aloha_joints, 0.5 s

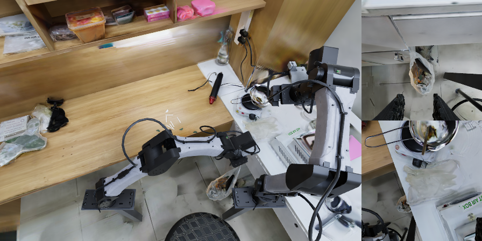R joints -14 78 100 -85 -5 -13, 276 -361 308, 45 -1 -89, -1 -100 1, 94. L joints -73 141 114 -32 0 0, 172 -259 18, 15 -49 -86, -96 -29 0, 27. Camera -162 17 857, 54 -1 -84, -1 -100 0
[-1.278, 2.461, 1.981, -0.551, -0.006, -0.007, 0.29, -0.246, 1.361, 1.740, -1.485, -0.093, -0.227, 1.00]

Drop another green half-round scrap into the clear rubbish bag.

[-1.040, 2.231, 1.870, -0.890, 0.037, 0.113, 0.30, -0.246, 1.361, 1.740, -1.485, -0.093, -0.227, 1.00]
